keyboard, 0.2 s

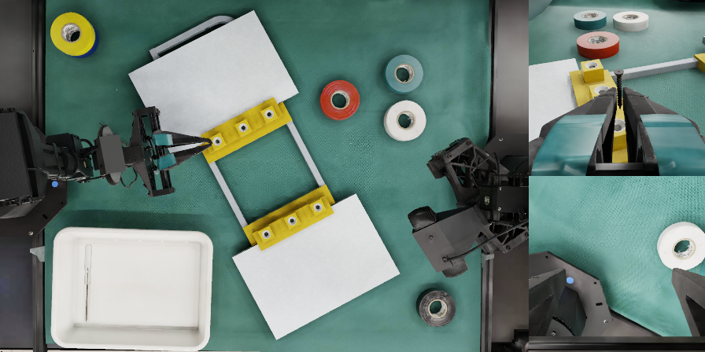R 286 665 -36, -6 100 -1, -55 -2 84, 70. L -93 795 41, 98 4 19, 19 -1 -98, 4. Camera 884, 2 100 -2, 100 -2 0

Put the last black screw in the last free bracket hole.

R> x1 L> x4
